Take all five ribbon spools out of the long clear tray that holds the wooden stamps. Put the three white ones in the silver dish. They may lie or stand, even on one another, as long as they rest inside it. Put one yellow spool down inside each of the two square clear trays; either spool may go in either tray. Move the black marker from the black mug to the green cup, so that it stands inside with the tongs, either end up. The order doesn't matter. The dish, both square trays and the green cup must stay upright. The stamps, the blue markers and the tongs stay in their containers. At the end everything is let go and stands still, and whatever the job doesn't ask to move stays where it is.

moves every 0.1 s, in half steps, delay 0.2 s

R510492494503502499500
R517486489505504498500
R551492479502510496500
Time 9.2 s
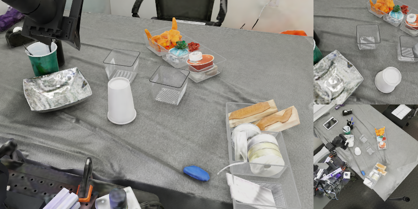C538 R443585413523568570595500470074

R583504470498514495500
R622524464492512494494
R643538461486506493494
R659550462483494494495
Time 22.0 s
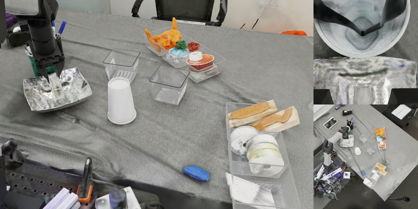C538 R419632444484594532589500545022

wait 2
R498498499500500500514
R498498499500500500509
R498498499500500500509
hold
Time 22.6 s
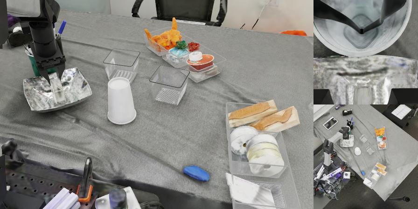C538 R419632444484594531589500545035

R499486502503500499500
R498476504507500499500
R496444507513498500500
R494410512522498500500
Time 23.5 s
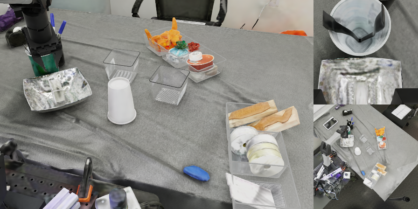C538 R421612444485587548590492542034

R670448450533576492500
R661466452533576492509
R652466457538576492505
R651464460540576491509
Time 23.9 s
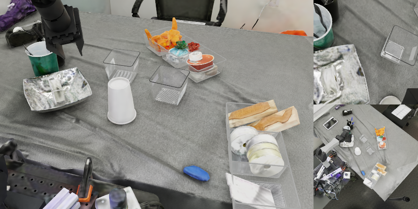C538 R446604433508580559599485507046

R652460463544578489505
R652462463545578487506
R652464461545578487500
R654466458545578487500
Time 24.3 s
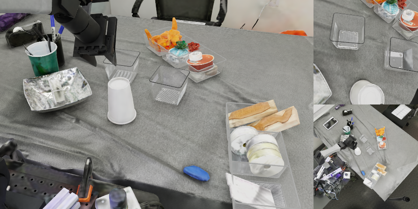C538 R470605423535572560593483466055

R657466457544578484500
R660472451545578483500
R662482451543578482500
R670502445541576485500
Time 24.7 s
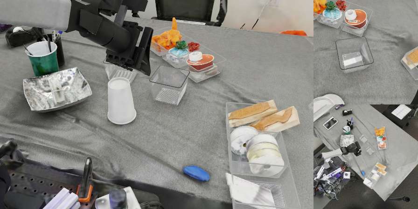C538 R494603413561560551571487431056

R671516442539576486500
R672518440537570485500
R675506443537566481500
R670504457533558479500
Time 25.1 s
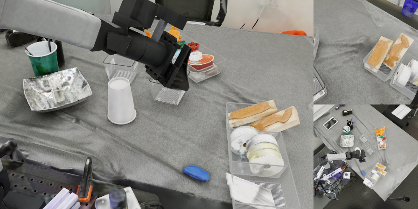C538 R518610401579553530538495408056

R663506462530550477500
R635516473523538482500
R611526476515528488500
R581516487510518489500
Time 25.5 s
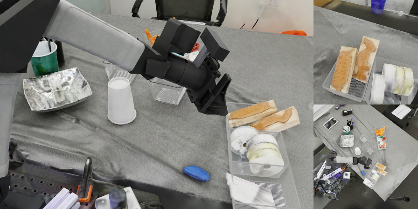C538 R542618392587547511512502401056

R561502495510512489500
R541486503510506489500
R531476509510504489500
R527474509508504488500
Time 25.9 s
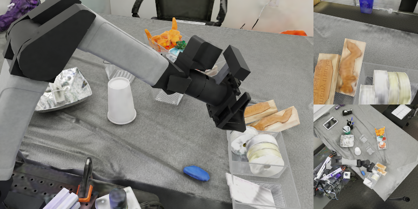C538 R549624389588548505505502400056

R522478509508504488500
R520480508507504490500
R520482508507502490500
R517486506506502492500
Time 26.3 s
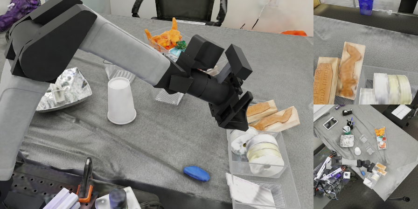C538 R551623389588547505504503400056

R513490505505502494500
R506496501
hold
hold
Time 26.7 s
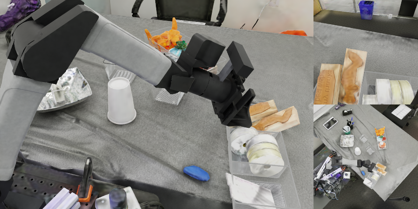C538 R553621390590543506504506400056

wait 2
R501508489498502504500
R502514483
R501532480496502507500
R496548482493502510500
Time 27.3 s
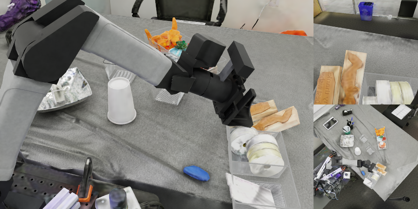C538 R553621389590543505503507400056

R491556491492500512500
R487554498494498512500
R487542503495498511500
R487532503495498509500
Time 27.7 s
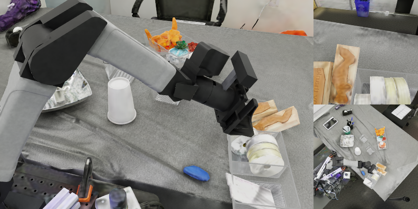C538 R554628387588547503501504400056

R489522503497498505496
R489514503
R491510504498498504491
R491508504
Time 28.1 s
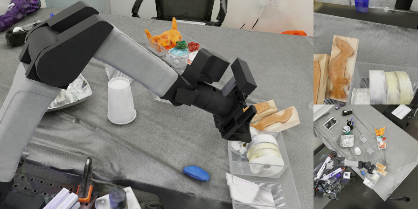C538 R553631387588548502501503400049

R491508504498498504491
R491508504
R491508504498498504489
R492508503
